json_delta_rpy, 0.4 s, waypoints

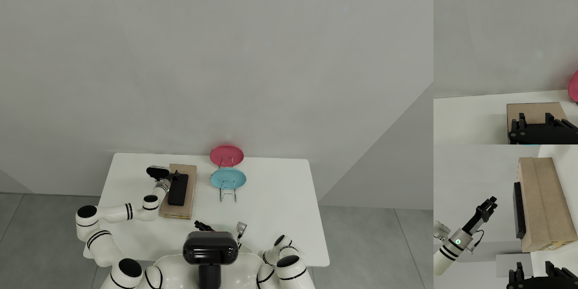R 270 54 115, 52 85 -1, 0 -1 -100, 41. L 509 186 201, 78 -10 -62, -13 -99 0, 37. Camera -83 -3 1300, 57 -3 -82, -2 -100 2

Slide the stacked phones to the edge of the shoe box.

{"right": {"position": {"x": -1.3, "y": 3.2, "z": -0.6}, "rotation": {"roll": 0.2, "pitch": -0.2, "yaw": 0.3}, "grip": 0.59}, "left": {"position": {"x": 50.9, "y": -23.4, "z": -24.8}, "rotation": {"roll": 2.3, "pitch": 19.6, "yaw": 1.9}, "grip": 0.54}}
